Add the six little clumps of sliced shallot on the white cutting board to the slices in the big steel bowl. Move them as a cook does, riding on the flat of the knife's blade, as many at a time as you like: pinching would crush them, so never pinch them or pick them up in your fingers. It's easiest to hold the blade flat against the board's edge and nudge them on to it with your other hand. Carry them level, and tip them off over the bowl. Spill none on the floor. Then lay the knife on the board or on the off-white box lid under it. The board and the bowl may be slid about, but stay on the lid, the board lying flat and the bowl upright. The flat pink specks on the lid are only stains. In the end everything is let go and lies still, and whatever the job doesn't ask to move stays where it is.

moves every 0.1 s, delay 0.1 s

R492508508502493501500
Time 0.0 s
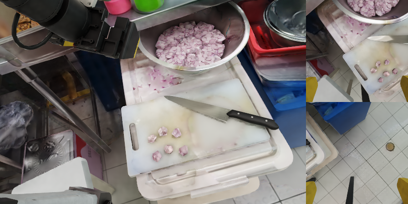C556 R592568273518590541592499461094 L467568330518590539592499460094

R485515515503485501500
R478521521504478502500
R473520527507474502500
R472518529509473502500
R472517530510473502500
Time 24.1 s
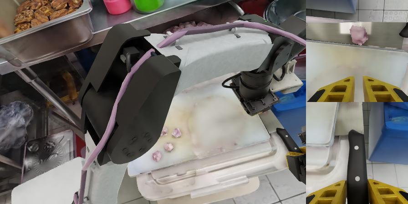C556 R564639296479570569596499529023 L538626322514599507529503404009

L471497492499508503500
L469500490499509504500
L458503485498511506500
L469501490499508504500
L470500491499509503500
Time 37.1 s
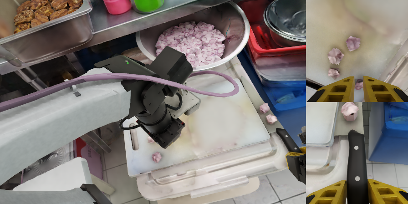C556 R564639296479570569596499529023 L488621306511599510566500425009

L495516497493501506500
L499520498490501507500
L500515498492501506500
L502511500494501504500
L503508501495501503500
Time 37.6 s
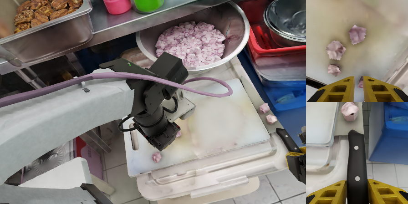C556 R564639296479570569596499529023 L485626305505600504566499425009

L503510502495501504500
L504510503494501504500
L505509503495500503500
L505507503496500503500
L504505502497500502500
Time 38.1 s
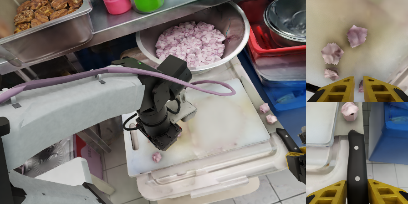C556 R564639296479570569596499529023 L485629305501600499566498425009

L504502502
L504501502
L504501502
L503501502
L502502500
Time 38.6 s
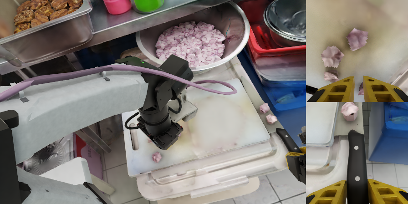C556 R564639296479570569596499529023 L486630306501600498566498425009

hold
L500500498
hold
hold
hold
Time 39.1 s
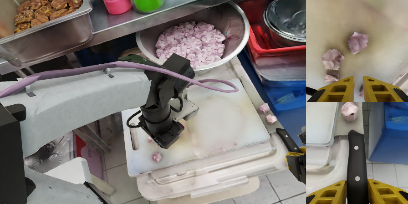C556 R564639296479570569596499529023 L486630306500600497566498425009

hold
hold
hold
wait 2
L502509500496498503500
L504518500493496506500
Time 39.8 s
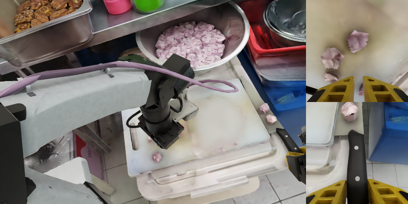C556 R564639296479570569596499529023 L486631306499600496566498425009

L507520503493496506500
L509515505495497504500
L513506510
L515501514501500499500
L516500515501504498500
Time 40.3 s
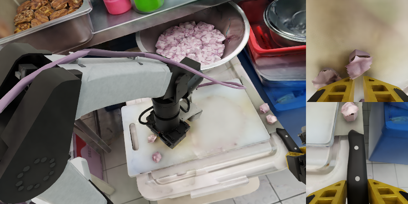C556 R564639296479570569596499529023 L489636308493599488569496428009

L515501515501507498500
L515501515501511498500
L515501514501514498500
L517500514501517497500
L518501513501518497500
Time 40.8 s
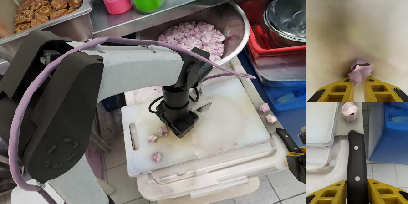C556 R564639296479570569596499529023 L495636315495599491561496421009

L518501512501517497500
L519501511501516498500
L519501510501514498500
L520501510502513498500
L519501509501512498500
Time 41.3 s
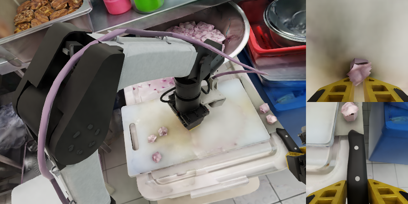C556 R564639296479570569596499529023 L503636320497600494547496412009

L519501509502510498500
L520501509502509498500
L520502508502509498500
L521502508502508498500
L521502508502508498500
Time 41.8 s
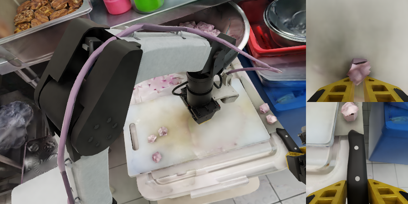C556 R564639296479570569596499529023 L511636324499600496538497408009

L522502507502507498500
L522502507502506498500
L522502507502506498500
L522502507502506498500
L522502506502505498500
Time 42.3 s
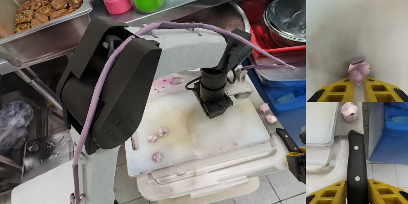C556 R564639296479570569596499529023 L520636328502600499533499406009

L522502505502505498500
L522502504502504498500
L522502504502504498500
L522502504502503498500
L522503504502503498500
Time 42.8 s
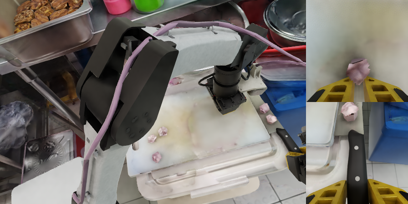C556 R564639296479570569596499529023 L529636330505600502529501404009

L522503505502503498500
L522503505502502498500
L522503504502501498500
L521503504502501497500
L521504504502500497500
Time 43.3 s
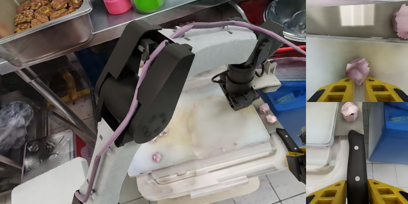C556 R564639296479570569596499529023 L537636332509599505526503403009

L520505504502499497500
L522506505502499497500
L522506505502498497500
L522505506502499496500
L521505505502499496500
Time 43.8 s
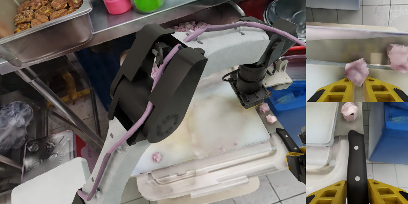C556 R564639296479570569596499529023 L544636334512599507527504404009

L514505504501499497500
L510506502
L504495502502500498500
L501485504502500497500
L493471501504500495500
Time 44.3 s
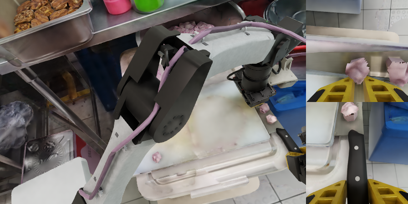C556 R564639296479570569596499529023 L547636335513599508527504404009

L486456500505500494500
L488458498505501494500
L494465503505501494500
L497482504504501496500
L497495503
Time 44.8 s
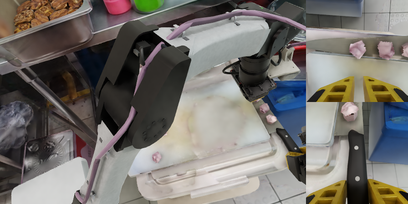C556 R564639296479570569596499529023 L544626333517598511528506404009

L497497503
L498495504
L499495504
L500493503
L502492503502500498500
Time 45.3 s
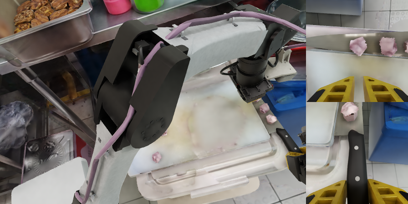C556 R564639296479570569596499529023 L543627333516598511527506404009

L502493501
L501497501
hold
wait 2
L487497496500501501500
L473494492499503502500
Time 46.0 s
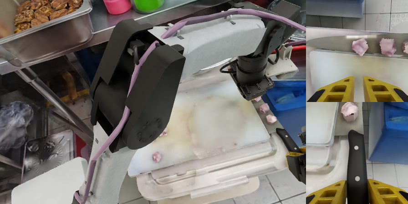C556 R564639296479570569596499529023 L543625334517598512527507404009

L460492488499504503500
L469491492499503503500
L470493491500504502500
L467496488499505503500
L457499483498505505500
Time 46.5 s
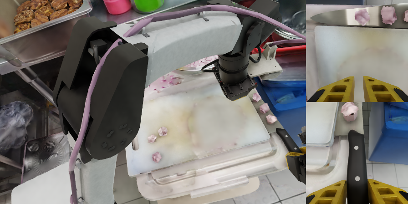C556 R564639296479570569596499529023 L530621330516598512523508403009

L468497489499504504500
L469496489500504503500
L466497487500505503500
L457498484499506504500
L468497489500504503500
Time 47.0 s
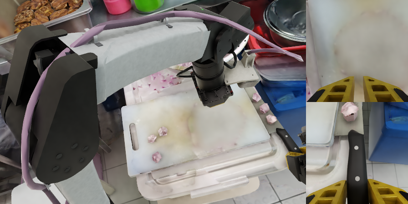C556 R564639296479570569596499529023 L515618326514598512519509402009

L469497489501505502500
L465499486500506502500
L457499484501506503500
L469498489501505502500
L470497488502506501500
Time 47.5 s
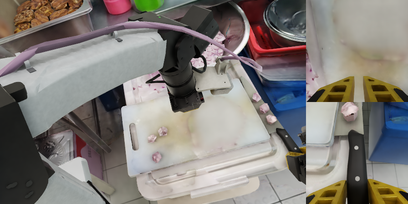C556 R564639296479570569596499529023 L501613322514598516515514402009

L467500487502506502500
L461501484502506502500
L470499488502505502500
L476499489503506502500
L479503489502505502500
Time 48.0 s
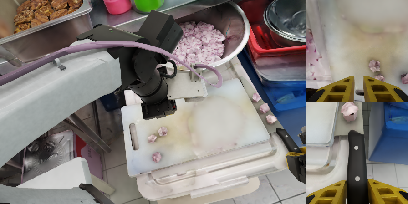C556 R564639296479570569596499529023 L489610319516596523510521403009

L478505489501505503500
L481503492502504502500
L485504493501504502500
L487506493500503502500
L489506494499502502500
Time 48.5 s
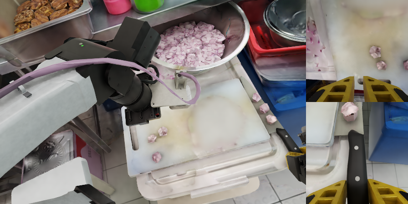C556 R564639296479570569596499529023 L482608317517595528507527404009

L490506494499502502500
L491506494
L490506493499502502500
L493507494498502502500
L495507494497501502500
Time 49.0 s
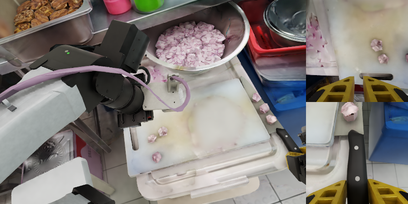C556 R564639296479570569596499529023 L478608316517594531505530405009

L498508495497501502500
L498508496496501501500
L498508496496500501500
L499508496496500501500
L500508495496501501500
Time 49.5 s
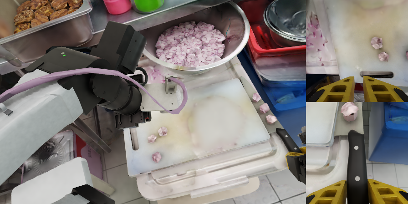C556 R564639296479570569596499529023 L478608316516594531505530405009

L500507496497501501500
L501505498
L501502499
hold
hold
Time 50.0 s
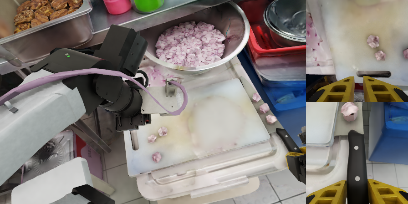C556 R564639296479570569596499529023 L477610315515595528504528404009

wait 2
R502491500
R504482501
R505465502
R505451504
R505441503
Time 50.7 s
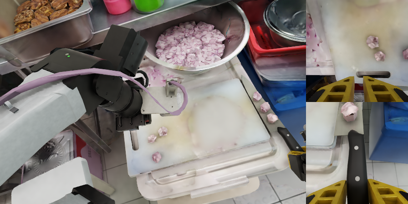C556 R564632297480570569596499529023 L478610315516595528504528404009

R504441499
R502445498497500502490
R499449498496499503490
R496455506495499503490
R493458514496499503490
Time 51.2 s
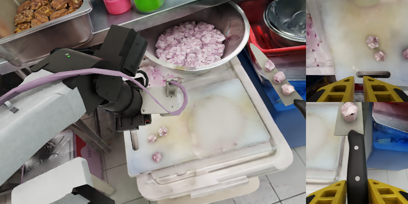C556 R566608301480568571596497529023 L478610315516595528504528404009

R487467523497496502490
R482477528496494502490
R486490520495495502490
R484495521496492501490
R480496524498489501490
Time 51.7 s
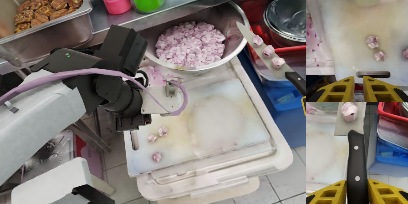C556 R561599311474569567593499537023 L478610315516595528504528404010

R478495526499487500490
R473495528501484501490
R471494529501481501490
R473493527502482501490
R471494528502481501490
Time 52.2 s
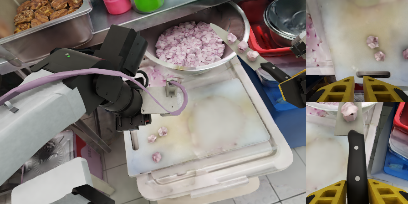C556 R553600322464571561586500551023 L478610315516595528504528404010

R469495527501480501490
R471495525501481501490
R472496526501480499490
R474498526501478498490
R480498529503478494490
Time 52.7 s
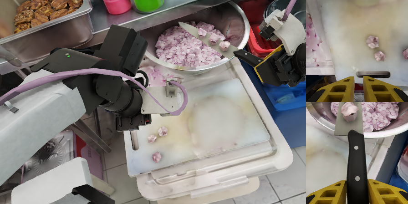C556 R543599337452571552571497570023 L478610315516595528504528404010

R486500527504479492490
R491502522504480489490
R494501524506481488490
R496502522506481486490
R497505521506482485490
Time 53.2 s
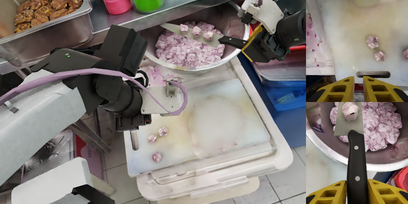C556 R540598351449572547551482584023 L478610315516595528504528404010

R498507518507483484490
R499509515508485483490
R499510513510487483490
R500508514512488483490
R501505510509491488490
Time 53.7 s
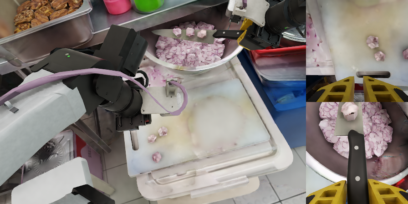C556 R540599360455575548530462587023 L478610315516595528504527404010

R501503514511492488490
R502502516512493489490
R501502517512493489490
R500503513509495492490
R500506510507496493490
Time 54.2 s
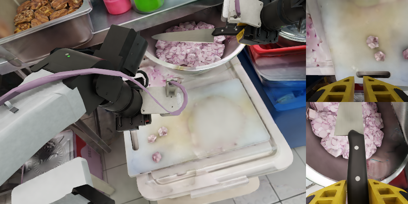C556 R540598364459573555517447583023 L478610315516595528504527404010

R500509510506496493490
R500510510506496492490
R500507511507495492490
R500508510506496493490
R501511507503497495490
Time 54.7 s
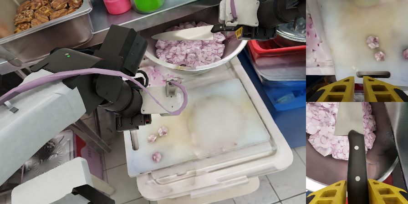C556 R540597368461571559509439579023 L478610315516595528504528404010

R501512504501499496490
R501513502
R501512501
R500509501
R500507501
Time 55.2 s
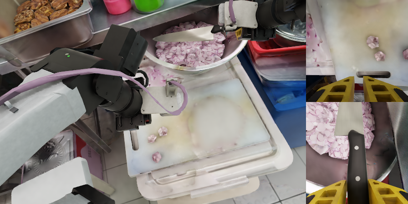C556 R540599369463570561505436577023 L478609315516595528504528404010

R500506501
R500505500
R500503500
hold
hold
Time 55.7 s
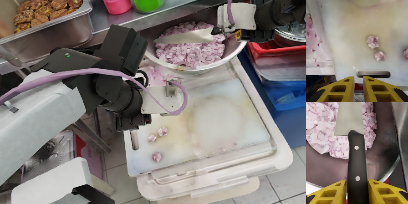C556 R540600369464571560505437577023 L478609315516595528504528404010

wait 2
R503496488494503506490
R506492477489506510490
R509488466484509515490
R508479459482510518490
R511466456484513520490
R512461454486515520490
